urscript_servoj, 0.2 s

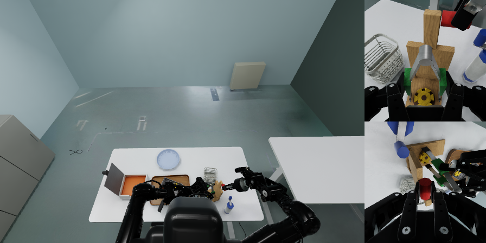R joints 101 -67 -32 93 -60 43 14, 349 -260 201, 21 48 -85, -27 87 42, 22. L joints -78 -5 5 -77 81 -15 20, 360 -175 147, 34 -67 -66, -89 -46 0, 59. Camera -54 -2 1239, 69 1 -72, 0 -100 -2
servoj([1.7546, -1.1634, -0.5604, 1.6224, -1.0418, 0.7447, 0.2478]) # right
rq_move(192) # right
servoj([-1.3675, -0.0886, 0.0884, -1.3514, 1.4173, -0.2658, 0.3560]) # left
rq_move(84) # left

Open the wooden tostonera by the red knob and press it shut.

rq_move(255) # right
servoj([-1.3554, -0.1045, 0.0989, -1.3233, 1.4290, -0.2567, 0.3425]) # left
rq_move(100) # left
